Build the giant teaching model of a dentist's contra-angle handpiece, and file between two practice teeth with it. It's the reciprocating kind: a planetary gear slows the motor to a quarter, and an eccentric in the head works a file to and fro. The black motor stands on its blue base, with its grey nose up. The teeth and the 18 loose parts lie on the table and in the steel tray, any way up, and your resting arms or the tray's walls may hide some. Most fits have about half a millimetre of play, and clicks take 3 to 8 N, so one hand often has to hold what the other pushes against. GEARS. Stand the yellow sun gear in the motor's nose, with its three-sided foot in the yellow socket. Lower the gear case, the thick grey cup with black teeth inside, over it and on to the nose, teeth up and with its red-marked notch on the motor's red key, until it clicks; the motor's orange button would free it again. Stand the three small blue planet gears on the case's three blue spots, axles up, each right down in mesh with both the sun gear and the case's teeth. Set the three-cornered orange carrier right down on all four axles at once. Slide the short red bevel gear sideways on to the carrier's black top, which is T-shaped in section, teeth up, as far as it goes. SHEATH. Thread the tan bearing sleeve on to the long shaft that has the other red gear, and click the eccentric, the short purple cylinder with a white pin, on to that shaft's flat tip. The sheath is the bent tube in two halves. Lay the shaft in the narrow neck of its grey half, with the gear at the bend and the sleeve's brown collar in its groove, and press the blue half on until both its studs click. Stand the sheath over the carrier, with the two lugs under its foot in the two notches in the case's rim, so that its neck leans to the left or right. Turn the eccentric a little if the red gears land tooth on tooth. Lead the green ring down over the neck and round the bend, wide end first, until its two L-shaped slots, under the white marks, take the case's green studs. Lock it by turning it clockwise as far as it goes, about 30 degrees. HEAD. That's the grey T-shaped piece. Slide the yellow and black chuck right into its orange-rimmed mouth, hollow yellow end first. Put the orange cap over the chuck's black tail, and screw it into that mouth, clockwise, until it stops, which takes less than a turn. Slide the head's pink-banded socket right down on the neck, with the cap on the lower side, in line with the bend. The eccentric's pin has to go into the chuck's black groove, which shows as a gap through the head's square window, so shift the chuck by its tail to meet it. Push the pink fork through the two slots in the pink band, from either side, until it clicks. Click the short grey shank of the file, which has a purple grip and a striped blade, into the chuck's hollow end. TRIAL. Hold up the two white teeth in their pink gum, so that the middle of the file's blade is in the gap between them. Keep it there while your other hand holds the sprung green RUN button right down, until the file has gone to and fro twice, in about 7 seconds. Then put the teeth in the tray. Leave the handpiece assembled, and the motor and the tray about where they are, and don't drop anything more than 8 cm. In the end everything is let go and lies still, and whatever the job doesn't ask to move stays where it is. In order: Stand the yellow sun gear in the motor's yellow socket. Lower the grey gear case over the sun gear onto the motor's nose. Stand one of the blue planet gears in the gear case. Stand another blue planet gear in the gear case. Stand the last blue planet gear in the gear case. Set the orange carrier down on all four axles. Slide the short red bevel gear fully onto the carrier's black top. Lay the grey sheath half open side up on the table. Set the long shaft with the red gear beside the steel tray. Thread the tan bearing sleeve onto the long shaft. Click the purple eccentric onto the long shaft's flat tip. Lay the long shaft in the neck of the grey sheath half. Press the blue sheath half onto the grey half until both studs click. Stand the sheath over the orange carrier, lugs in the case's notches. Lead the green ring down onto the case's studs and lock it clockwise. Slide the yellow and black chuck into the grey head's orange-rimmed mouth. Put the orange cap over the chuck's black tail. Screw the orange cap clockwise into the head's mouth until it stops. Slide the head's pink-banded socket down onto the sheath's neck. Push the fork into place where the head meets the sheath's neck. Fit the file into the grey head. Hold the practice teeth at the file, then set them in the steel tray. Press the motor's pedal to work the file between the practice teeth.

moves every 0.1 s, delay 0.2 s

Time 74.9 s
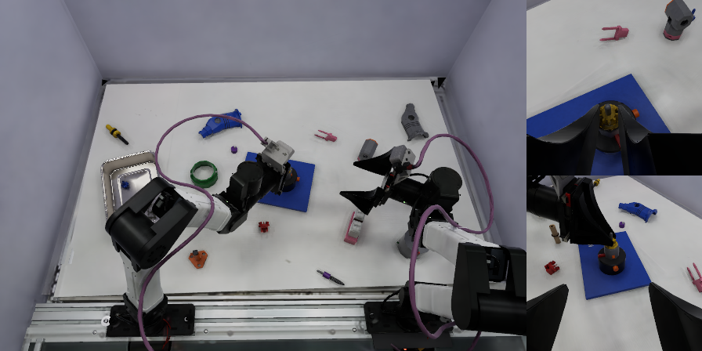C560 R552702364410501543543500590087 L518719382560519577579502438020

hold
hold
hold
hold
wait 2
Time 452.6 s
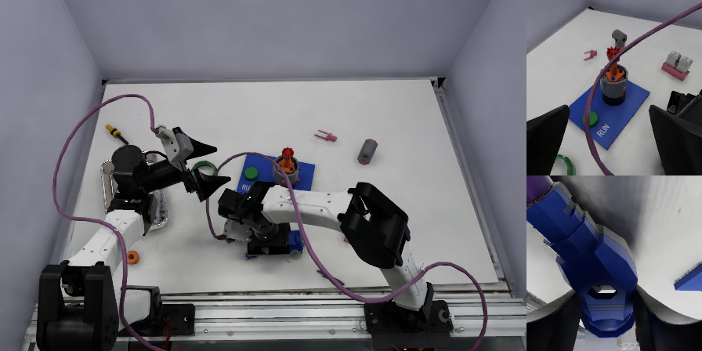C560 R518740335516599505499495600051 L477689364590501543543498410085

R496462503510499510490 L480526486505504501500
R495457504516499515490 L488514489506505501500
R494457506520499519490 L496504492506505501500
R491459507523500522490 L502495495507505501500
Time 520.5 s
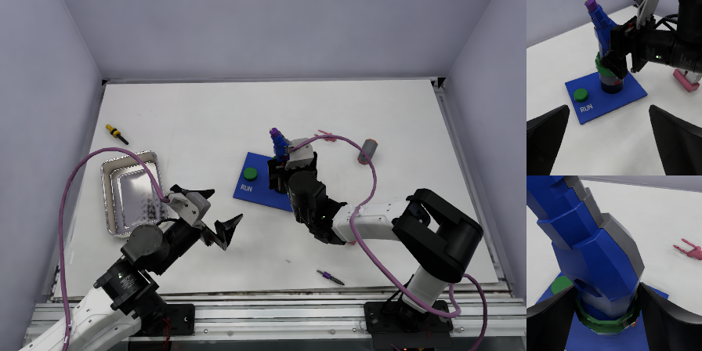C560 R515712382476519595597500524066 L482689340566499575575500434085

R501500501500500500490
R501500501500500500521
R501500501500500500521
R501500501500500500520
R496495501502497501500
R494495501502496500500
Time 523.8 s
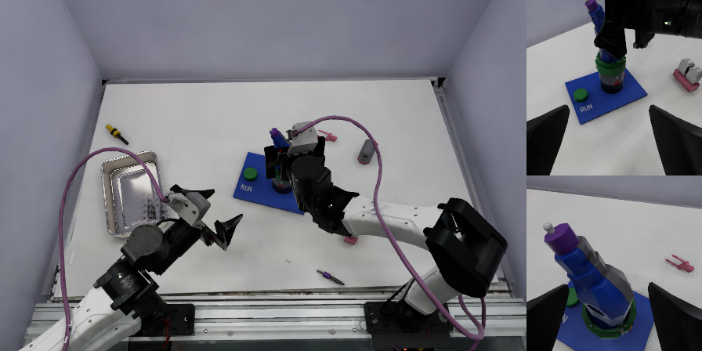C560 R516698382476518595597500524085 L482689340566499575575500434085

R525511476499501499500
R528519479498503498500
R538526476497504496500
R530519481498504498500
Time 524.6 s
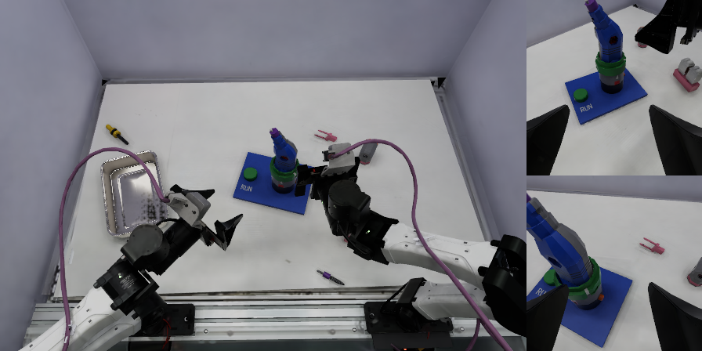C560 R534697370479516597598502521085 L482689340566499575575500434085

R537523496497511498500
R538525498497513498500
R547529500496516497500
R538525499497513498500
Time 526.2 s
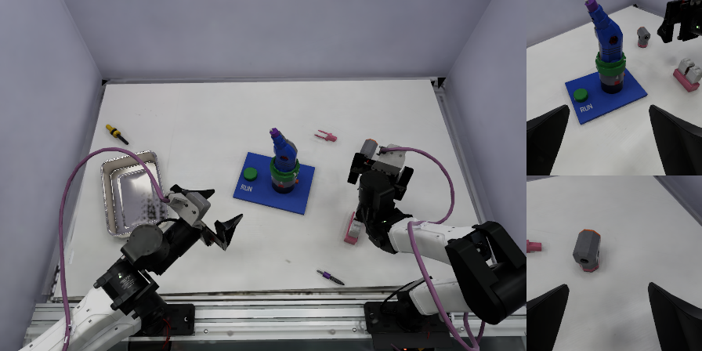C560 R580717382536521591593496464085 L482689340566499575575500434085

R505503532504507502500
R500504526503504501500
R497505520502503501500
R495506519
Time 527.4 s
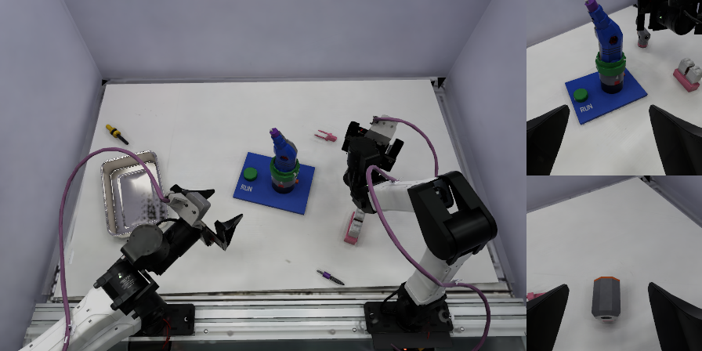C560 R578717403544517588589500455085 L482689340566499575575500434085

R502511501
R502512499
R502512499
R502512499
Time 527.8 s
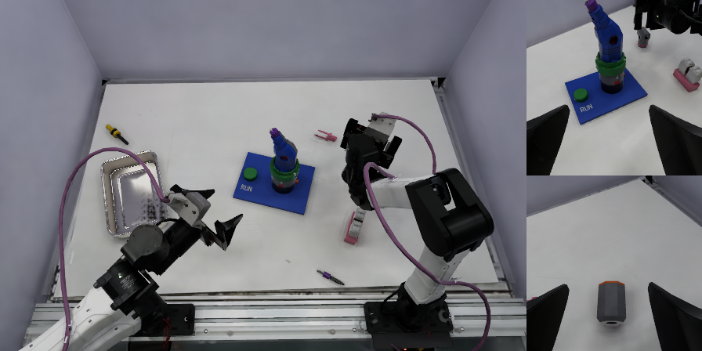C560 R578717405544517588589501455085 L482689340566499575575500434085

R502511499
R502509499
R502505499
hold
hold
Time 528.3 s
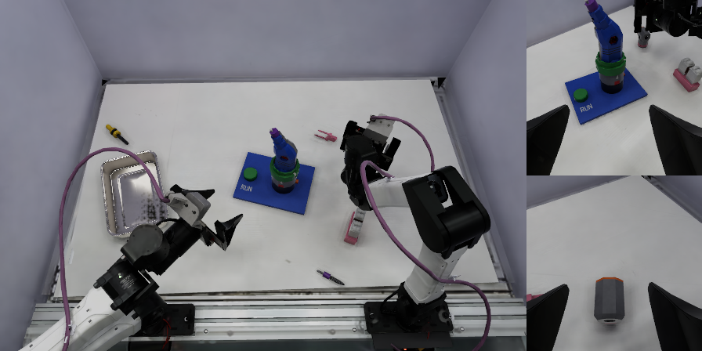C560 R578719405545519587589499454085 L482689340566499575575500434085

hold
hold
hold
R500511500500499500475
R499520499500499500475
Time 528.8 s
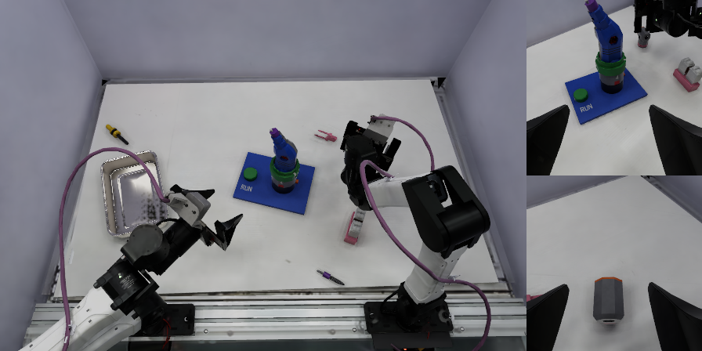C560 R578720405546519587588499453085 L482689340566499575575500434085

R499524499500499500482
R499524497
R500518497
R499514497
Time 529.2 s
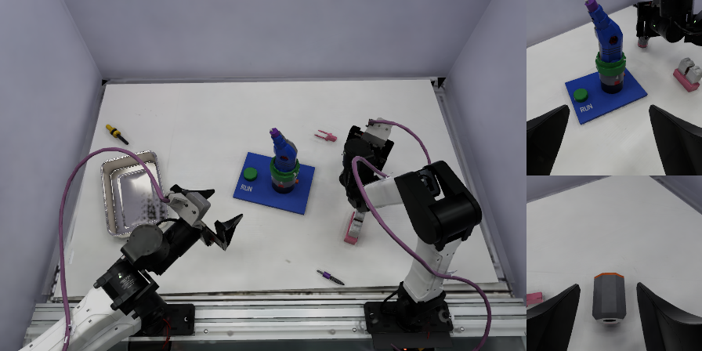C560 R578725405546519587588499453061 L482689340566499575575500434085

R499513497
R500512497
R500512497
R500510496
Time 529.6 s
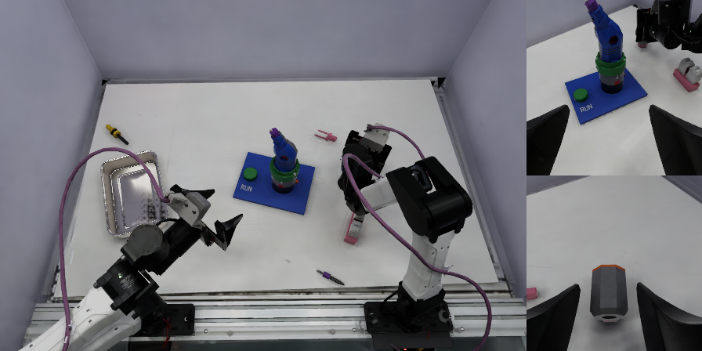C560 R578729405546518587588500453061 L482689340566499575575500434085

R500511496
R500512496
R500510496
R500508496
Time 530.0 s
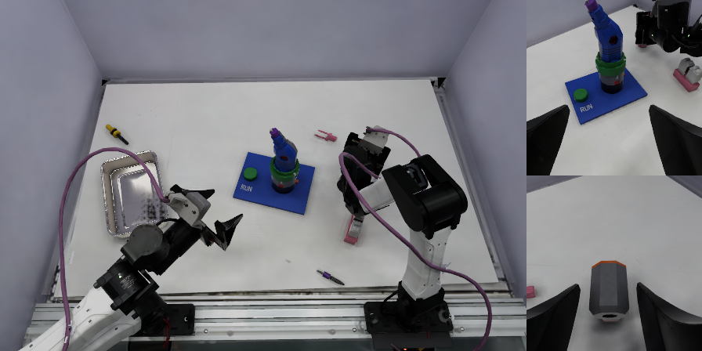C560 R578731406546517587588501453061 L482689340566499575575500434085

R500505496
R500504496
R500505496
R500505496
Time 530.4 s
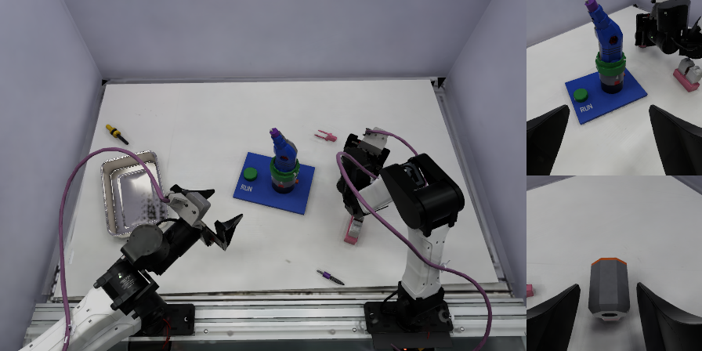C560 R578732406546517587588501453061 L482689340566499575575500434085

R500505496
R499503498
R499502499
hold
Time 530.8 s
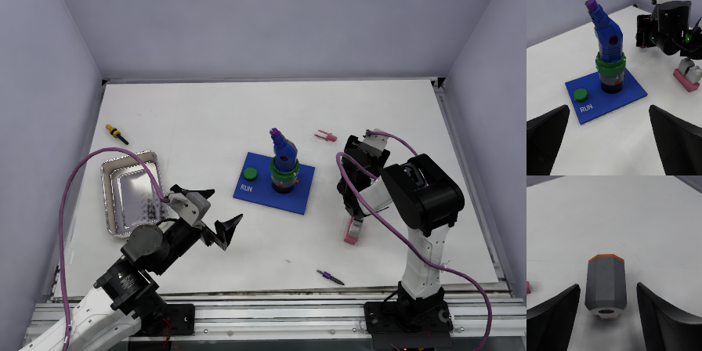C560 R579733405546518587588500453061 L482689340566499575575500434085

hold
hold
hold
hold
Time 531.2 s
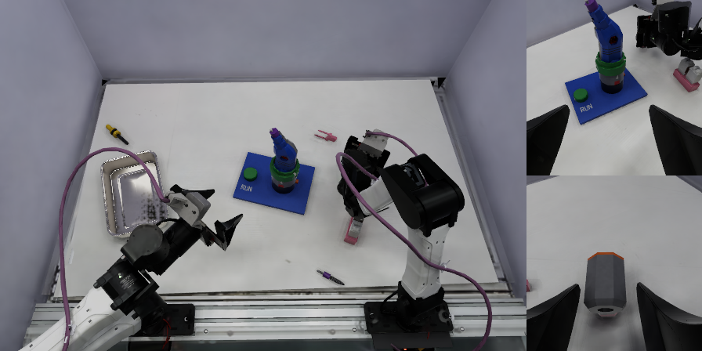C560 R578734404546518587589500454061 L482689340566499575575500434085

hold
R500500500500500500460
R500500500500500500460
R500500500500500500460
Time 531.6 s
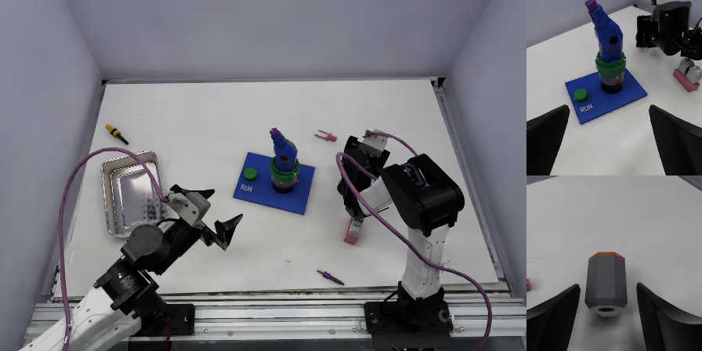C560 R578734404545518587589500454055 L482689340566499575575500434085

R500499500500500500463
R500499500500500500463
R500499500500500500463
hold
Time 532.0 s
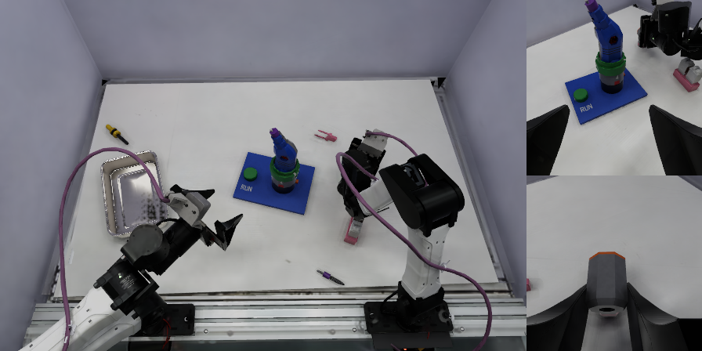C560 R578734404545518587589500454038 L482689340566499575575500434085

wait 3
R499489500 L489504511497493501500
R498478500 L478508521493486502500
R498479500 L479508520493487502500
R491472495501493501490 L474510525490483503500
R483470490502487501490 L473507526489482502500
R484476490501488501490 L478501521491485500500
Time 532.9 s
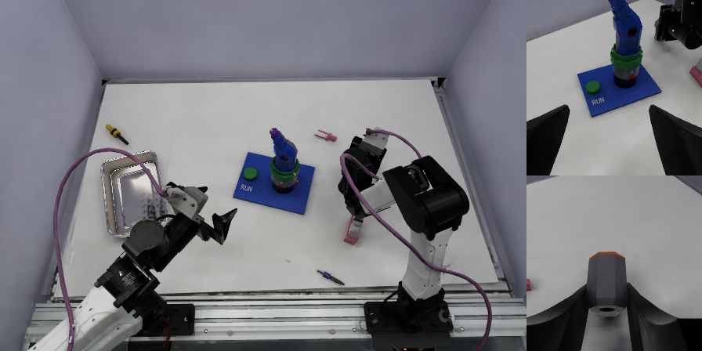C560 R578731404545519587589499454038 L477692344558505581581500442085

R476476488502483500490 L473504524490482500500
R468479486502478499490 L471506524489481500500
R472485486502481498490 L476503521492484499500
R468479486504478499490 L472504524491482499500
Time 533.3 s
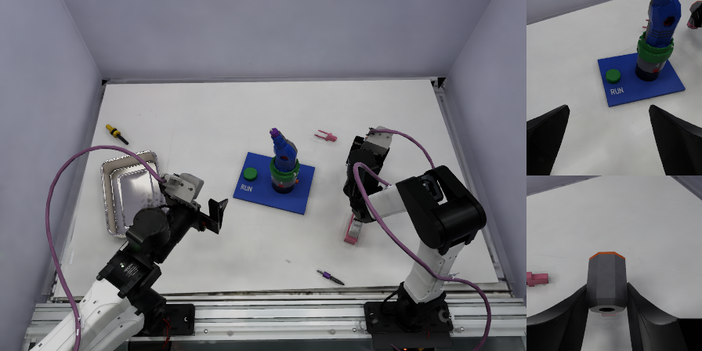C560 R575726400535519592593501464038 L471695350545515588589498455085

R465473487507477500490 L471506525490481499500
R470474489507480500490 L475501522492484499500
R466470488509478500490 L472503525492481499500
R464469488509477500490 L470504525491481499500
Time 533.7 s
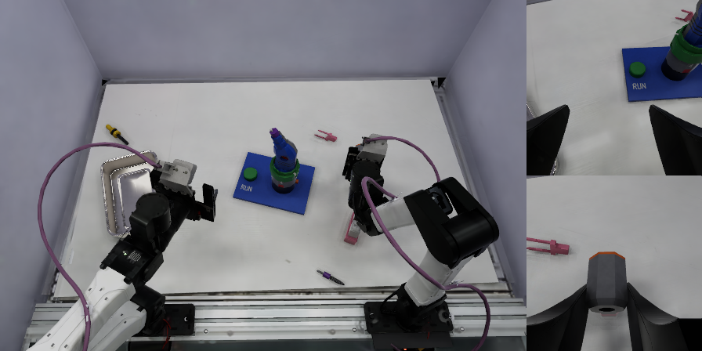C560 R569725394517521596598499483038 L463699357529525592595496470085

R469473487508480500490 L473501522493483498500
R466470486509478500490 L469499526493481498500
R465470485510477500490 L469503526492480499500
R469474486509479499490 L473501523494482499500
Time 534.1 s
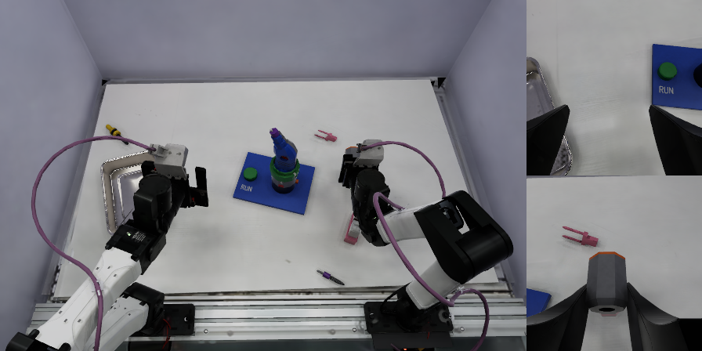C560 R562721390500518598600499501038 L455703364514535593599496487085

R467472485510478499490 L469502525494481499500
R465470484511477499490 L467503526493480499500
R468472484511479499490 L468502525493482499500
R466471483512478499490 L467504526493481499500
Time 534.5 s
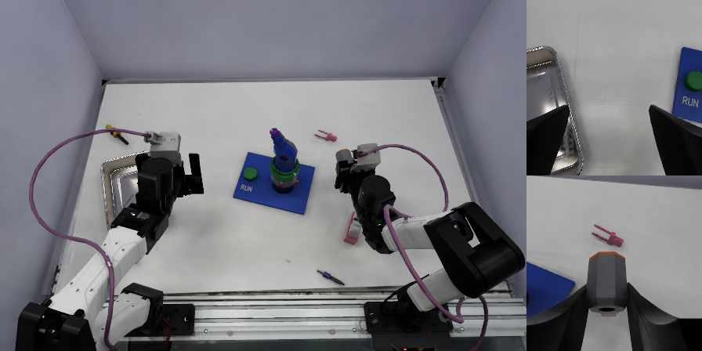C560 R555718385482515597598497519038 L448707371499544590600497502085

R466470482512478499490 L466505526492481499500
R469471483512480500490 L468505524493481499500
R468469481513479500490 L465506526492481500500
R468470480513478500490 L464508524491480500500
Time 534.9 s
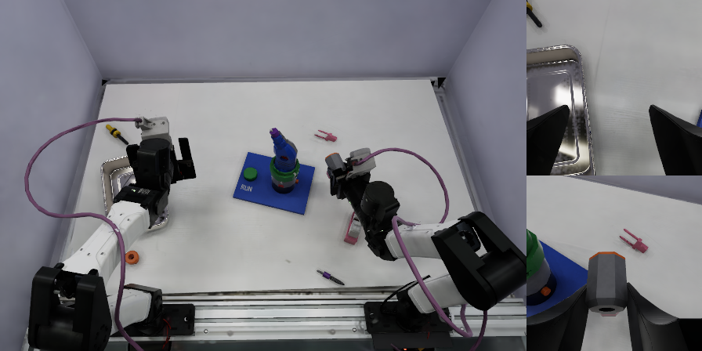C560 R548715380464511593593494536038 L439710379484552584598499519085

R469472481513479499490 L464507524492481501500
R468471480514479499490 L463508524491480501500
R468470479515479500490 L462510523491481501500
R469471479514479500490 L462509523491481501500
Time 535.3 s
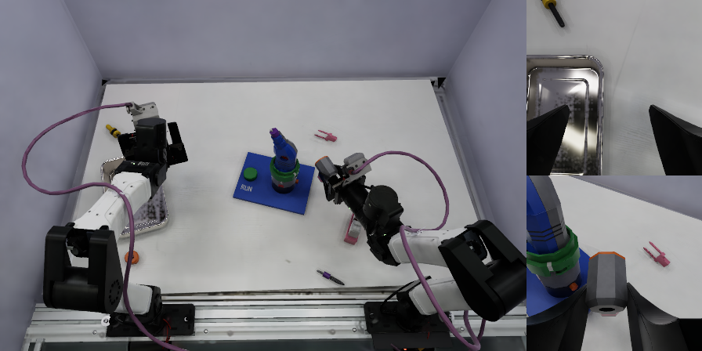C560 R541711375449506586585490552038 L430713387471559575594502534085

R470470478515479500490 L460510523490481502500
R470469478516479500490 L460511522489480502500
R470469477516480500490 L460511522489481502500
R469469476516479500490 L459513521488480503500
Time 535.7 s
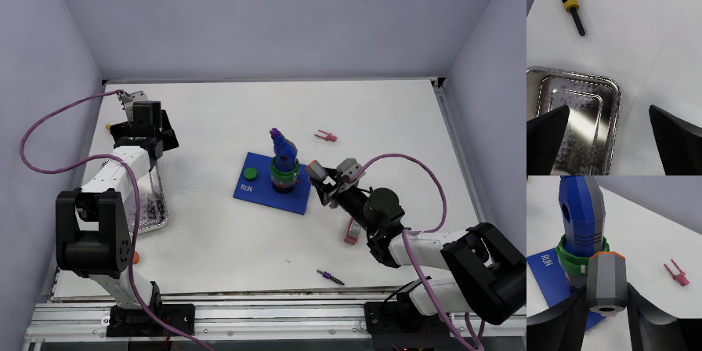C560 R534708370435502576575485565038 L421717397460565564588507547085

R469469475517478500490 L458514518487481503500
R472469478516480501490 L464512512489483503500
R470466476518478501490 L464511510489484503500
R466465474520476501490 L465511508489484503500
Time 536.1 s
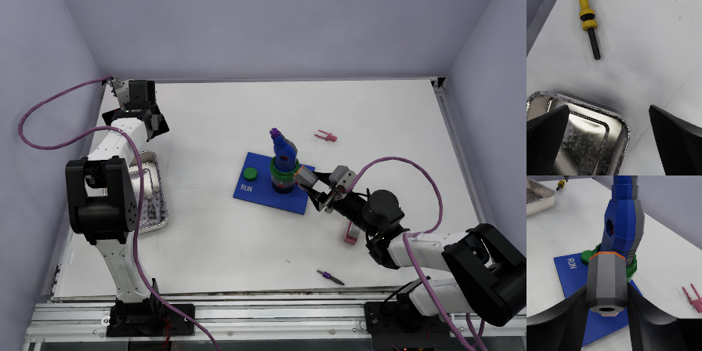C560 R527705364422498563561478576038 L411721407450570552580514558085

R472466480518481502490 L472506505491487503500
R471466481518481503490 L473507501491488503500
R474469483517482503490 L476507496491489503500
R477473486515485502490 L478503499493490503500
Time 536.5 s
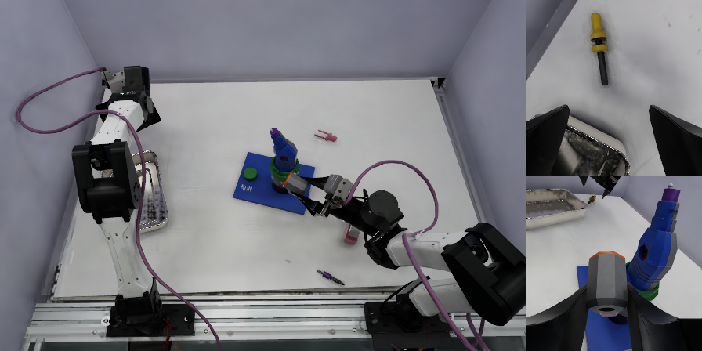C560 R520701358412493547546470583038 L403724414445572541574519565085

R478473486514486502490 L478504499493490503500
R480474486513487503490 L479505496493491503500
R482475488512488503490 L480504496494491503500
R483478490512489503490 L484503493495492502500
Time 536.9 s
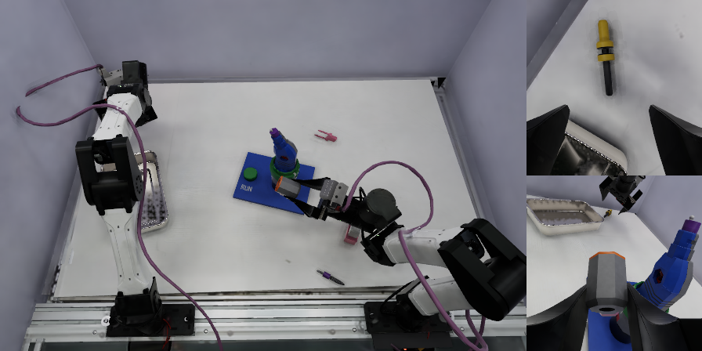C560 R515698354407490534535463586038 L400726417442574535570523568085

R485479491511491503490 L487501490495493502500
R485479491511491503490 L489499490496494502500
R488480493509493503490 L489498491497495502500
R488480494509493503490 L489498492498495502500
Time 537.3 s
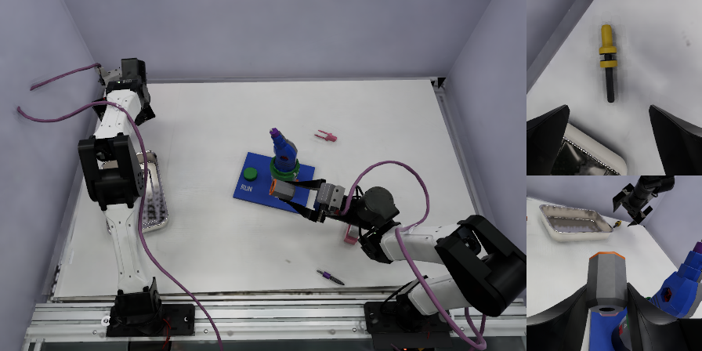C560 R511696351404488525528459587038 L398727417441574531568526569085

R488481494509493503490 L489499492498495502500
R489482495509494503490 L490499493499496502500
R490483496508496503490 L493499496499497502500
R492484497507497503490 L497500498
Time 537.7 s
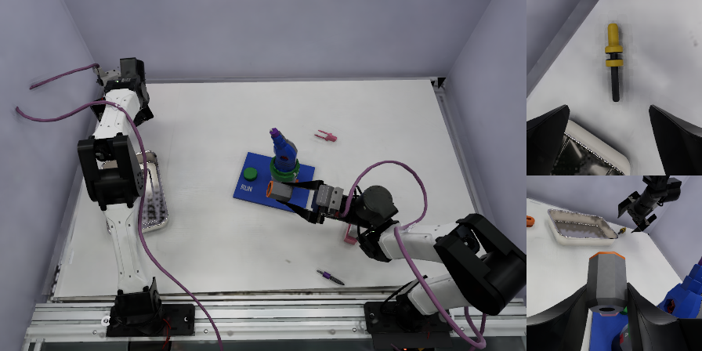C560 R510695350403487520523456587038 L396726416439574528566527570085

R493484498506498503490
R494484499506498503490
R494484499506498503490 L502500501
R495486499505498502490
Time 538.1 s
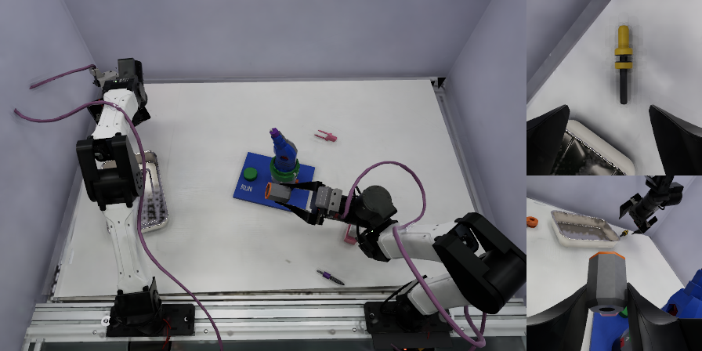C560 R509694349402487518522455586038 L395726415438574526564529571085

R497491500503499502490
R499496500
hold
hold
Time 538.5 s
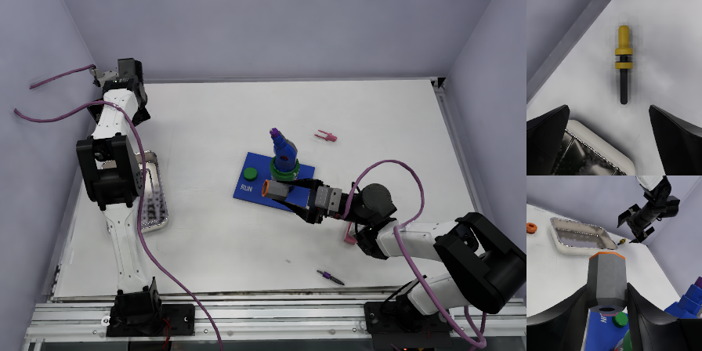C560 R507690349402484515521451585038 L395726415438574526564529571085

hold
hold
L501507501503500499460
L501515501506501498460
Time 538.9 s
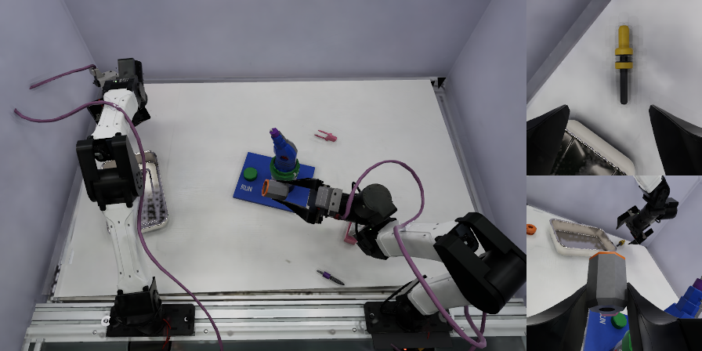C560 R507690349403483515521451584038 L395726415438574526564529571085

L502520500507501498460
L503516500509501497484
L503503508512501498489
L502494512513501498500
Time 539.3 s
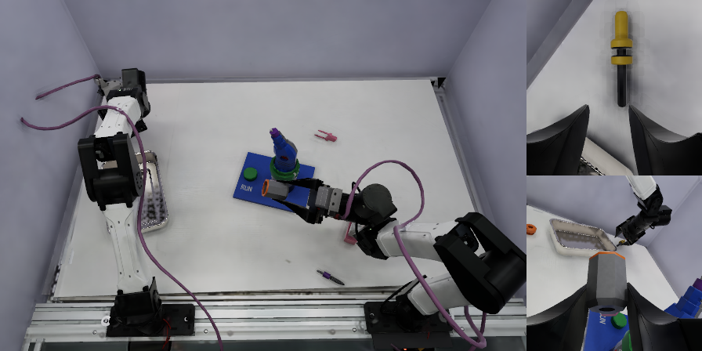C560 R507690348403483515521451584038 L395735412438575524564530571038

L501491512511501498500
L501492509509501498500
L502494506507501498500
L502497504506501498500
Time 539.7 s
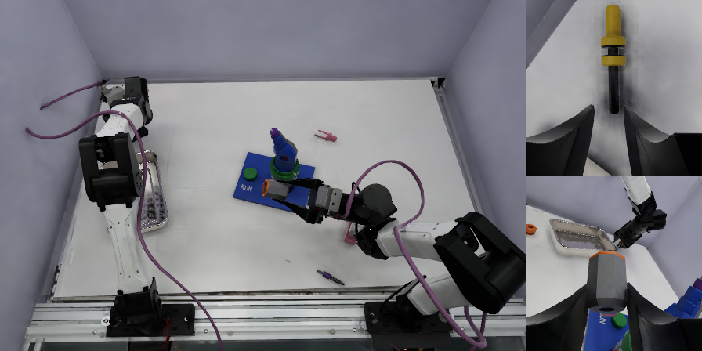C560 R507690348403483515521451584038 L395739414438573528564526572032

L502497503505501498500
L502498503504501498500
L502500502504501498500
L502501501503501498500
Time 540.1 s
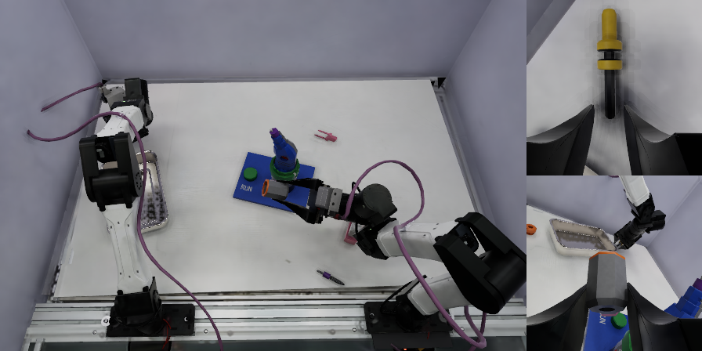C560 R507690348403483515521451584038 L395740415438572530564525573032

L502501500503501498500
L503500499502501498500
L503501498501501498500
L503501497501501497500
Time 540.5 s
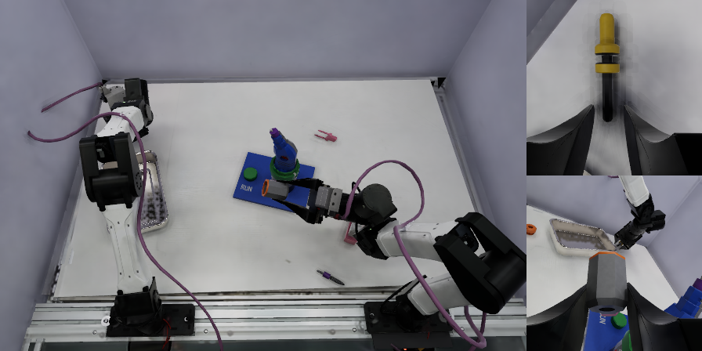C560 R507690348403483515521451584038 L395740416438571532564523573032

L503501497
L503500497
L503501497
L503500497
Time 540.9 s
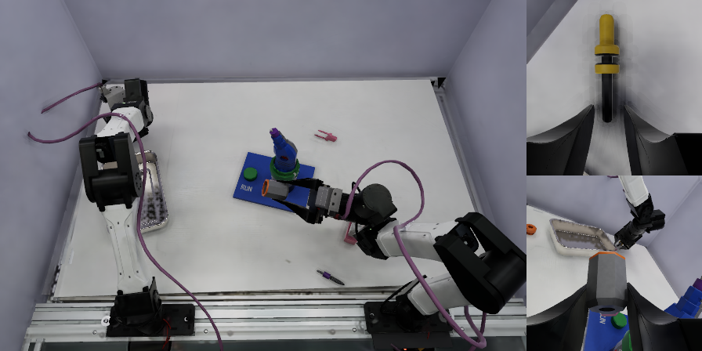C560 R507690349403483515521451584038 L395740416438571533564522574032

L503500497
L503500498
L502500498
L501500498
